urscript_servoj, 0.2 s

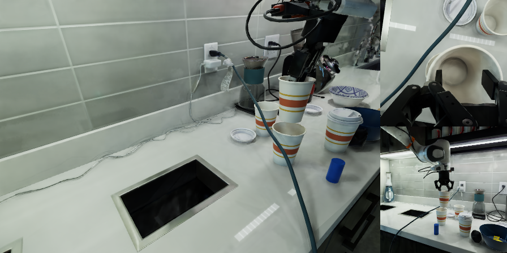R joints 16 7 -4 -108 11 127 141, 624 164 236, 16 18 -97, 72 -69 -1, 52. Camera 97 429 397, 89 4 -46, 1 -100 -6
servoj([0.2724, 0.1298, -0.0620, -1.8899, 0.1861, 2.2152, 2.4619])
rq_move(98)

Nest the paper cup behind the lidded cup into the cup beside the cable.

servoj([0.2853, 0.0741, -0.0527, -1.9710, 0.1800, 2.2704, 2.4789])
